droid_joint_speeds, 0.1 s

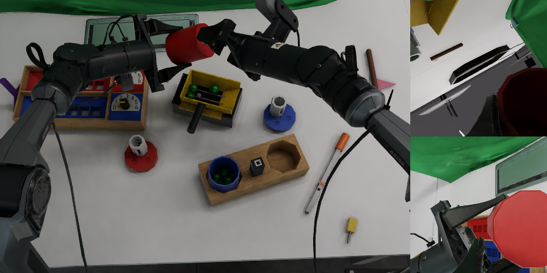R joints 23 98 -77 60 23 -2, 426 -6 250, 59 67 -46, 2 -58 -81, 87. L joints -6 109 -80 -79 49 -42, 459 71 203, 43 -80 -42, 84 18 52, 64. Camera -13 15 858, 39 2 -92, -4 -100 -4

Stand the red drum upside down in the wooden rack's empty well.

[-0.01, 0.01, -0.02, -0.02, 0.01, 0.01, 0.12, 0.00, 0.00, 0.00, 0.00, 0.00, 0.00, 0.48]
